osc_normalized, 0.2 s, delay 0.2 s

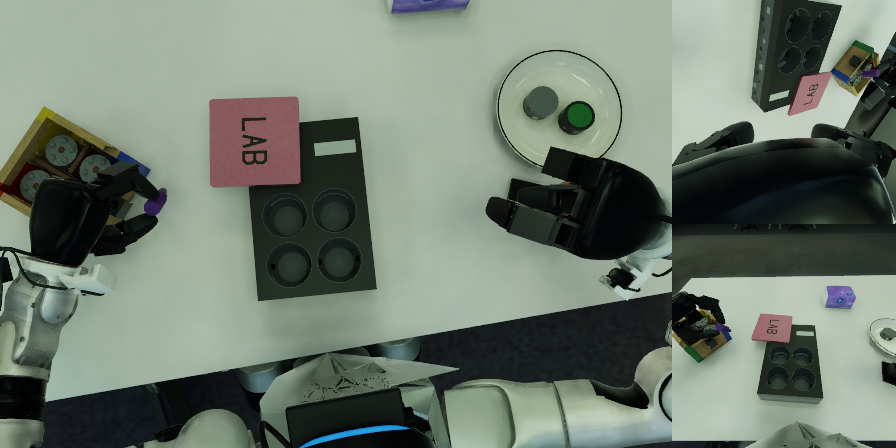R 212 -198 251, 31 62 -72, -15 78 61, 48, tips -31 57 130, -32 114 124, -56 44 53. L 286 190 161, 7 -69 -72, 80 -39 45, 17, tips 22 71 121, 27 100 123, 53 41 49. Camera 154 -9 780, 12 -2 -99, -16 -99 0

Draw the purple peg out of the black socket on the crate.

[-0.057, 0.091, -0.028, 0.191, 0.038, 0.088, 0.12, 0.000, 0.000, 0.000, 0.000, 0.000, 0.000, 0.000, 0.000, 0.000, -0.039, -0.102, 0.032, -0.008, -0.164, -0.133, 1.00, 0.000, 0.000, 0.000, 0.000, 0.000, 0.000, 0.000, 0.000, 0.000]
